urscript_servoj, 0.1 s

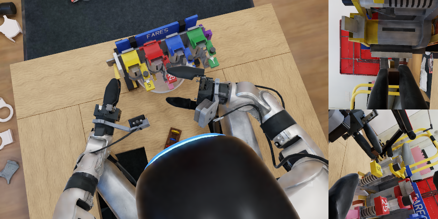R joints -23 -28 7 12 -27 -48 20, 285 -55 376, 54 83 -8, 46 -21 86, 85. L joints -44 46 -55 25 39 -4 36, 360 71 324, 83 -55 4, 3 -1 -100, 12. Camera 118 34 942, 21 -9 -97, -38 -92 0
servoj([-0.3971, -0.4884, 0.1186, 0.2031, -0.4656, -0.8293, 0.3461]) # right
rq_move(1) # right
servoj([-0.7624, 0.8091, -0.9564, 0.4394, 0.6872, -0.0670, 0.6254]) # left
rq_move(219) # left

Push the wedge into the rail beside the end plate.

servoj([-0.7761, 0.7943, -0.9588, 0.4617, 0.6934, -0.0575, 0.6275]) # left
rq_move(255) # left
